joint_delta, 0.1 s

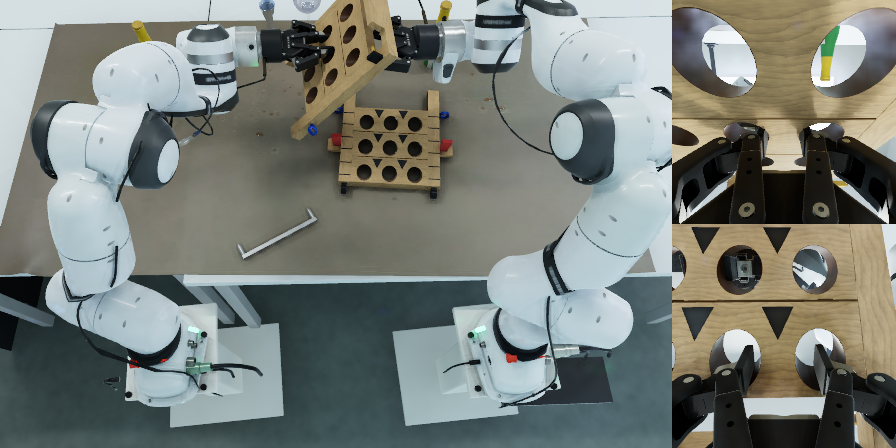R joints -26 22 36 -111 86 96 50, 560 -68 295, -11 99 9, -99 -11 0, 54. L joints -26 23 6 -106 -102 107 -51, 622 3 232, 9 -99 -7, 100 9 0, 33. Camera -228 -16 1160, 39 1 -92, -1 -100 -2

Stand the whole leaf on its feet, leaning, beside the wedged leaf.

R505496501494510519496499 L500500500500500500500467
